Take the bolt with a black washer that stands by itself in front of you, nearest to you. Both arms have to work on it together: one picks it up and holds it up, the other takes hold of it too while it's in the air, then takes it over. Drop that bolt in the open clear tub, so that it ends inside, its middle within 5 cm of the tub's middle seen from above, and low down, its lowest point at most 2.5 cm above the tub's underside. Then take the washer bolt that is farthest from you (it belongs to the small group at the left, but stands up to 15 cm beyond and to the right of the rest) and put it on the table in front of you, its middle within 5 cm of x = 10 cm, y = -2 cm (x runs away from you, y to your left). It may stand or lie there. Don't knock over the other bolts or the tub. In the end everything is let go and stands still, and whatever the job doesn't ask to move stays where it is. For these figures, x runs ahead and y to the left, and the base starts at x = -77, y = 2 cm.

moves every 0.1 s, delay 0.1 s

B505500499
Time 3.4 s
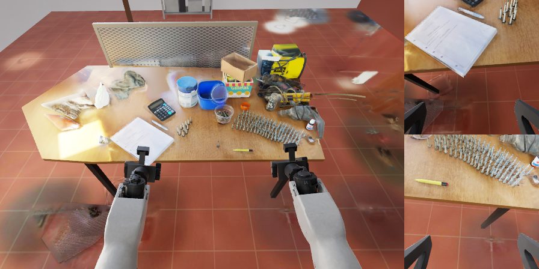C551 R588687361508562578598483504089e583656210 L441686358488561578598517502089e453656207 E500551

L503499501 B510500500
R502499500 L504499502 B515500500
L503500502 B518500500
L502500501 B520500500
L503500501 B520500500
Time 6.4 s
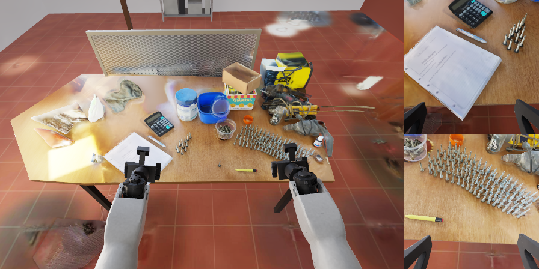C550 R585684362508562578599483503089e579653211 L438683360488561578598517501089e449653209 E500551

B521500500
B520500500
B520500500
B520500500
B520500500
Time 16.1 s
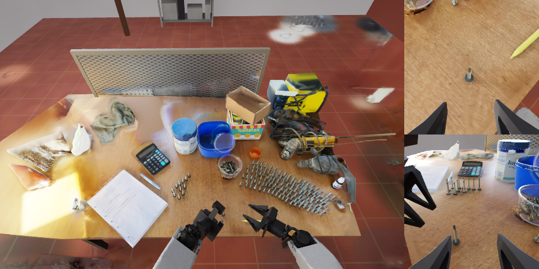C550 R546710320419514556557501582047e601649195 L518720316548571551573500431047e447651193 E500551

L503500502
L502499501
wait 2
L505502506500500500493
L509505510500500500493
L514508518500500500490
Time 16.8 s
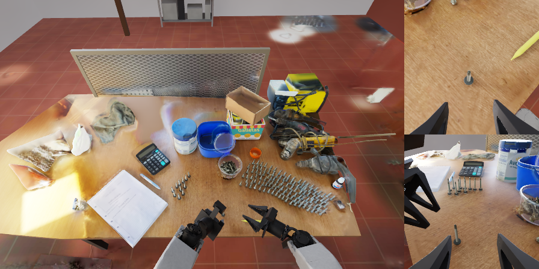C550 R546711320418514556557500582047e601649196 L519722317548571551573500431043e449651195 E500551

L517510522501500500494
L516513522
L514513518
L510511511
L506508507
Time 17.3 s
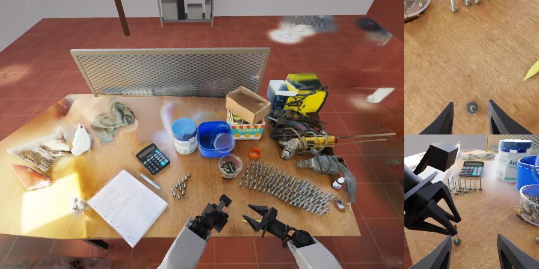C550 R546711320418514556557500582047e601649196 L526728325548571551573500431034e456653204 E500551

L503504503500500500466
L501501502500500500466
L500500501500500500480
hold
hold
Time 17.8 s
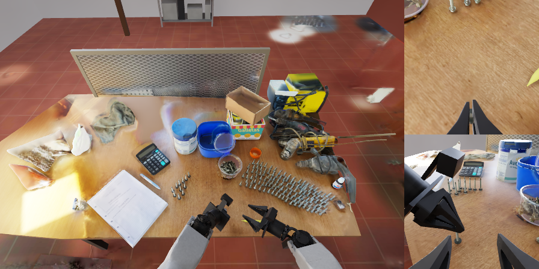C550 R546711320418514556557500582047e601649196 L527729327549571551573500431003e457653206 E500551

hold
L500493500
L500486500
L501470500
L501459499
L509456502
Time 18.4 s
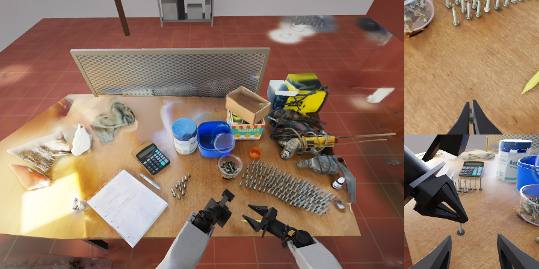C550 R546711320418514556557500582047e601649196 L528720329548570552573501432003e457653206 E500551

L517460502
L524469505
L532475507
L522484506
L508492506
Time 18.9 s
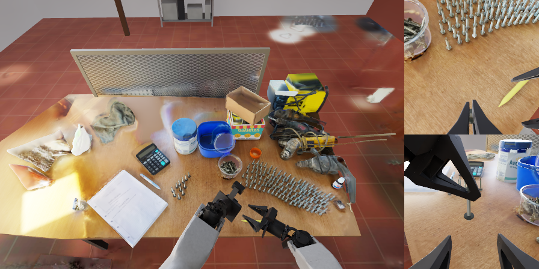C550 R546711320418514556557500582047e601649196 L537705329549571551572500431003e459653206 E500551

hold
L495503500
L496503499
L497502499
L498501500
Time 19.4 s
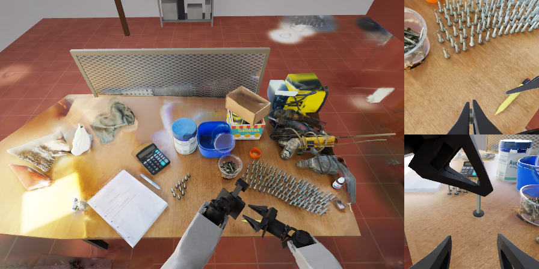C550 R546711320418514556557500582047e601649196 L539703330549570551572500431003e461653207 E500551

hold
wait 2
R495501505500500500494
R490501509500500500494
R485501515500500500491
R483500517501500500495
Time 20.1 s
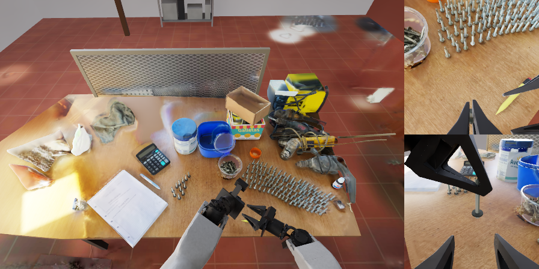C550 R544711321418514555556500583040e600649198 L538704331549571551572500431003e461653207 E500551

R484501516
R487501513
R490502510
R492502507
R493502506
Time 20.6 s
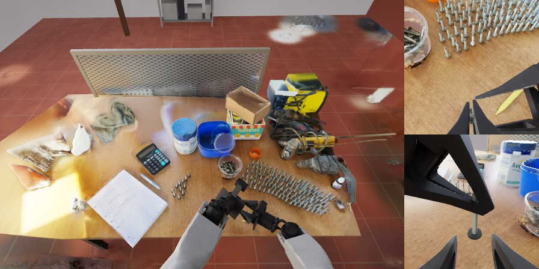C550 R538712327418513555556499583036e596651203 L538704331549571551572500431003e461653207 E500551

R494501505
R496501504
R495501504
R494502505
R495501504
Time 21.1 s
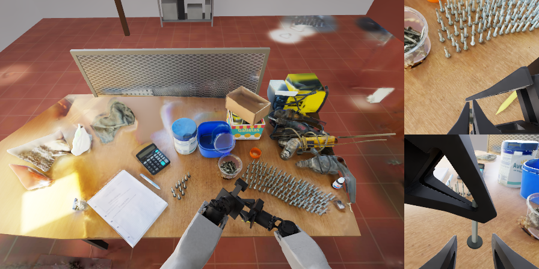C550 R535712329418514555556499583036e594651205 L538704331549571551572500431003e461653207 E500551

R497500503499501500464
R499501501499501500464
R500501501500500500478
R500500501500500500490
R500501500500500500490
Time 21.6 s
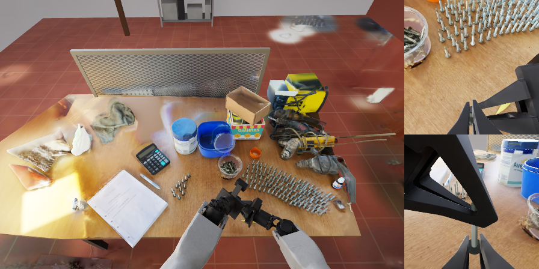C550 R534712329418514555556500583010e593651205 L538704331549571551572500431003e461653207 E500551

R500500500500500500490
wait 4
L500500500500501500524
L500501500500501500524
L500501500500500500518
hold
hold
hold
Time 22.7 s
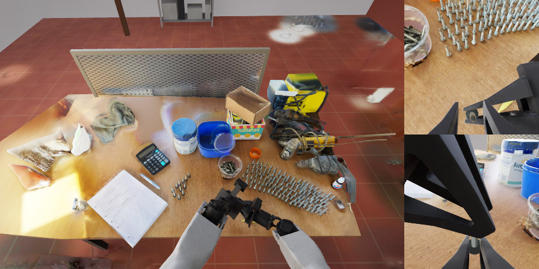C550 R534712329418514555556500583010e593651205 L538704331549571551572500431025e460653207 E500551

hold
L496497497
L492494494
R500500506497502498490 L481489492499500501500
R501500512495505496490 L469488491497500502500
R500498512496504497490 L471492493497499502500
R500496515495505497490 L472498507495499505500
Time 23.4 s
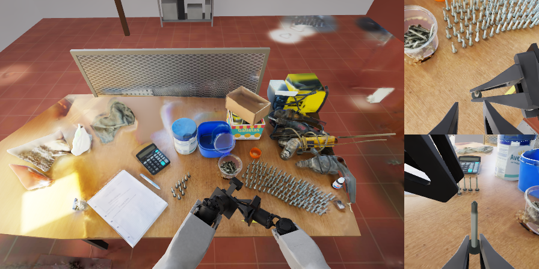C550 R535714332420520557559502581010e593651206 L530698329548572551572501431025e456653206 E500551

R502498520492507494490 L474501517493499506500
R502496522493507494490 L477500520493499506500
R500494523493507495490 L475495531495499506500
R502495523492507494490 L474499532493499507500
R501495522493507494490 L473503532493498508500e525501524
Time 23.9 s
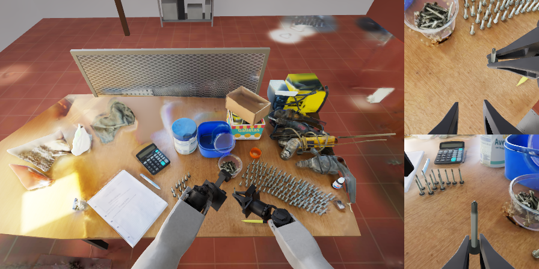C550 R535714340430535562568506573010e591652208 L519700335540582541574499432025e452652214 E500551

R501495523493507494490 L474501532494498508500e556503514
R501496523492508494490 L477501532492497507500e575502514
R501495523492507494490 L489507523488499505500e567498522
R500494524493507494490 L482508528488498507500e556493534
R501495524493507494490 L476504535489498508500e541490543
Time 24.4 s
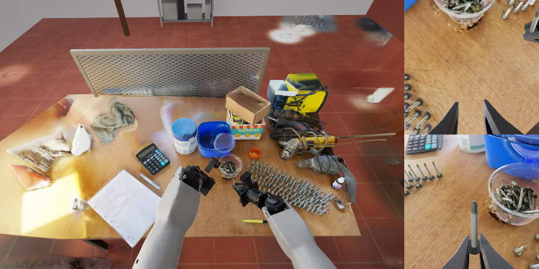C550 R537713350443552564577507563010e587652214 L506703346528591531575500433025e466652224 E500551

R501495523493507495490 L478496539492498507500e526488546
R500495523492507495490 L482494537494498506500
R501495524492508494490 L483498532493499506500
R501495524492508494490 L479502529493499506500
R500496524492507494490 L479506529493499506500
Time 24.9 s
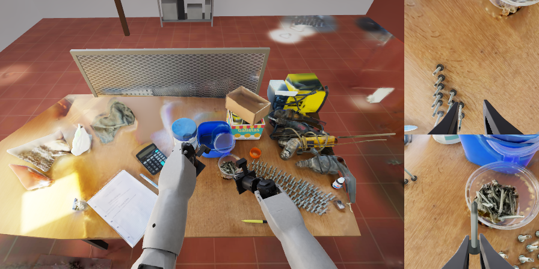C550 R538712361458567562585506552010e581652223 L493705361514597517576500436025e476646244 E500551

R500497524492507494490 L478508530493498506500e504480544
R501497524492507494490 L478508530493498507500e505478544
R500498527492508494490 L490516521496499503500
R500499528492508494490 L502522513
R498499526492507494490 L506524506499500500500
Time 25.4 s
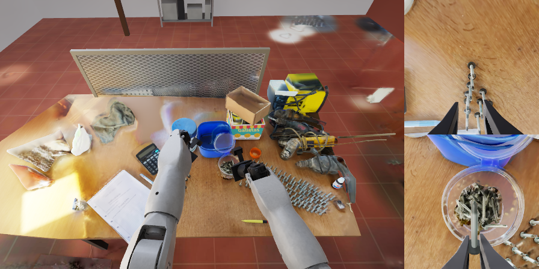C550 R539712371474579555592503539010e573650235 L483710374505600509578501438025e477638262 E500551

R497497516496503497490 L505518498
R497502512499501499490 L503506499
R499509509499501499490 L501498502
R500512509498502499490 L501498502
R500507510 L501498501
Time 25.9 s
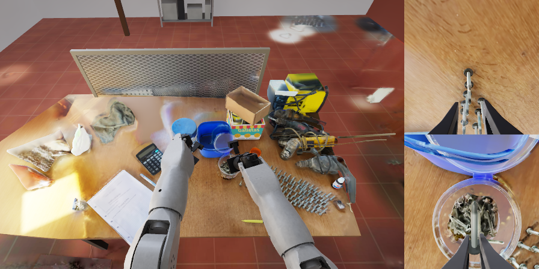C550 R538714378481584551594501534010e566647245 L484717373505600506578500438025e479636264 E500551

R497502510500501500490
R497502509
R497504508499500499490e503496511 Le506499499
R499505507e504496511 Le506499499
R500503507 L502501499
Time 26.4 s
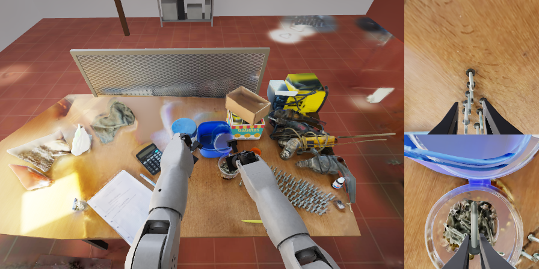C550 R536717382482585550594500533010e565645250 L483717373504600507578501438025e480636264 E500551

R504501505 L504501499
R503501502
hold
hold
hold
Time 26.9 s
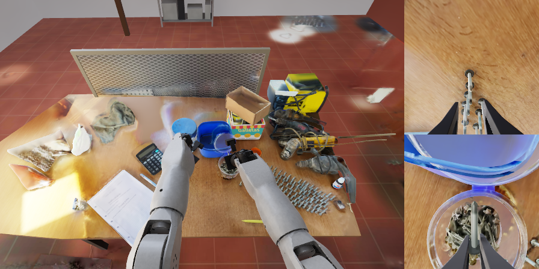C550 R535717383482585550594500533010e565645252 L484717373505600507578500438025e481636264 E500551

hold
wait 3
R502510498500501500490
R503519496
R503523495
R501521495
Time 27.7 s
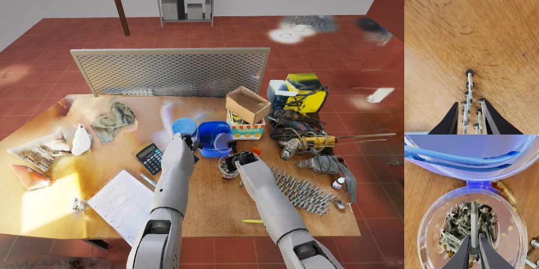C550 R537721383483585550594500533010e565644253 L484717373505600507578500438025e481636264 E500551

R500511497500500500515
R500503500500500500515
R499498501500500500513
R498498502
R498499501
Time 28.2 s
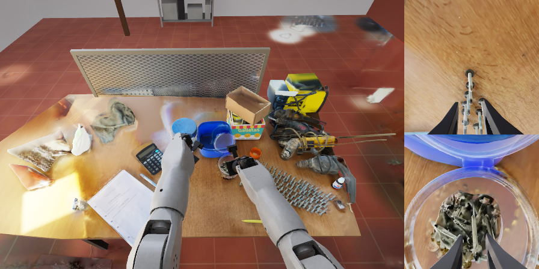C550 R538727381483585550595500533024e565644253 L484717373505600507578500438025e481636264 E500551

R499498501
hold
R500495499 L500504501
R500489498 L500510501
R501478494 L501516502
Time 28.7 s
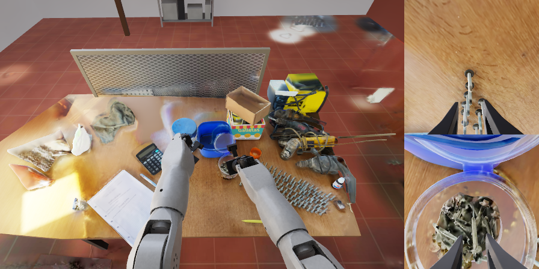C550 R538724382483585550595500533024e565645252 L484718373505600506578500438025e481636265 E500551

R502471490 L502519503
R507469488e517508481 L502520504501501499496
R511470488e520507483 L502520505
R519472488 L501514504
R522473488 L502508503
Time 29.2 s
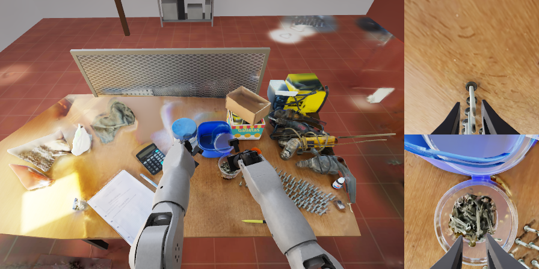C550 R538709378482585550594501533024e570647245 L484728373505600507578500437021e482632269 E500551

R524476487500501499509 L502502504500500500479
R525478486500500500509 L501499504500499500479
R527480485499500500510 L500498503501499500492
R529478485499500500506 L500497501
R531475486499500499508e601476507 L501488499e495505493
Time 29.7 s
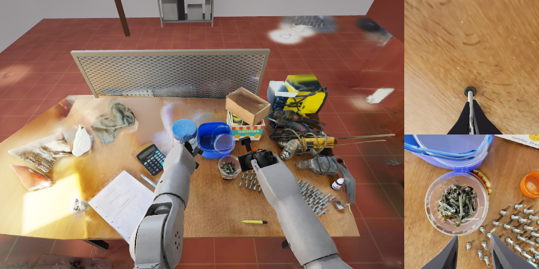C551 R548702373482584551595501532035e580650240 L483732376505600508578501437003e481630274 E500551

R534474487499500498506e607476510 L502485500e495517486
R539474487499500498508e600474509 L498484501
R543473486499500498506e589473505 L495486497
R541476485e577474501 L493484499
R536481486e562477500 L495488502
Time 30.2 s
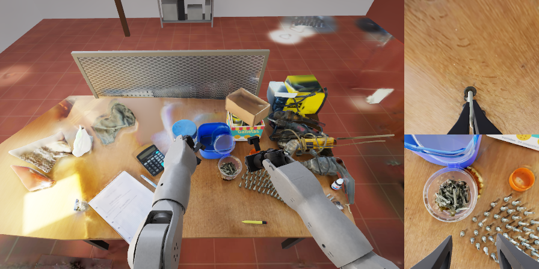C551 R555695369481584550595502532046e603645240 L486722377507599507578499437003e480634270 E500551

R529486489e548480500 L496491502
R520491493e534485501 L496493500
R513494498 L496496499
R508496500 L495499500
R501498498e515492505 L495499500
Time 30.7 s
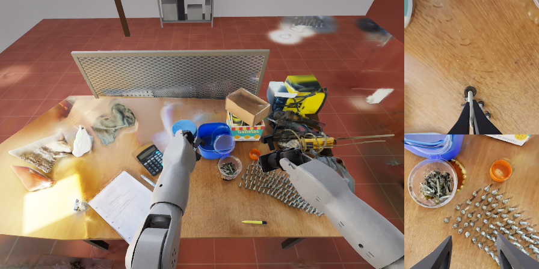C551 R566690366484585550595499532046e621637241 L486715377507599508578500437003e479635268 E500551

R503499497e519489506 L496498500
R508496499 L496499500
R514493504 L496500500
R505496502e512493505 L495502500
Re509494505 L495505500
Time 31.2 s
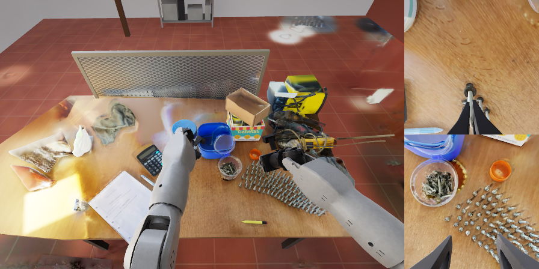C551 R567688365483585550595500532046e626634242 L486712377507599508578500437003e478636267 E500551

L495506500
R504498503 L496506500
R503501501 L496507500
R500503499 L496507499
R500502500 L497505500
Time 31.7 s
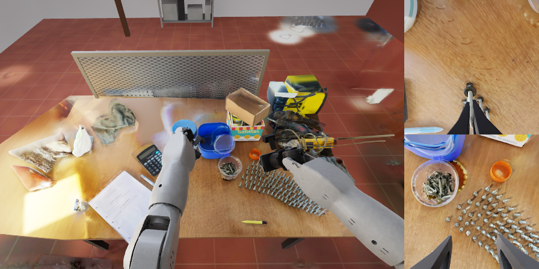C551 R567688365483585550595500532046e628632243 L486712377507599508578500437003e478636267 E500551

R499502500 L498503501
R500502500 L499502501
R500502500 L499502501
hold
hold
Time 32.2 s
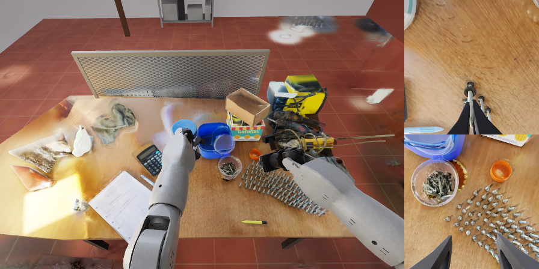C551 R567688365483585550595500532046e628632243 L485713377506600507578500437003e477636267 E500551

hold
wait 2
L508501490500504500498
L516501480500508500498
R500502500 L522503470500511500498
L522509464498511500498
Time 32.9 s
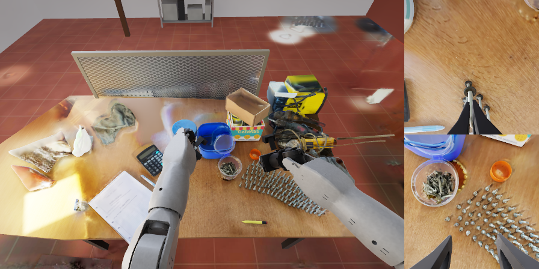C551 R567688365483585550595500532046e628632243 L488711375506599509574502432003e477638263 E500551

L524509462498511500498
L515506476499507500498e506511479
L512504479500507500498e506510479
L519505473500509500498
L527504468500512500498
